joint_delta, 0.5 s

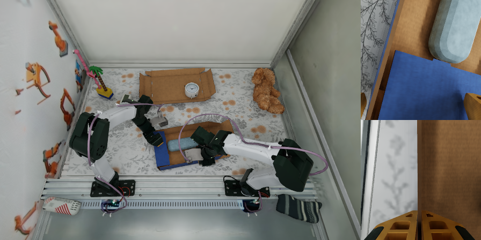R joints 56 77 41 -43 -8 -46, 121 -96 49, 0 25 -97, 98 20 5, 2. L joints -26 101 62 -53 28 33, 236 117 50, -21 -44 -87, -80 -44 41, 93. Camera -179 -1 946, 50 0 -87, 0 -100 0

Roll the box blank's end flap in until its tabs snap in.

R502492495518513515498 L531441444560482284499
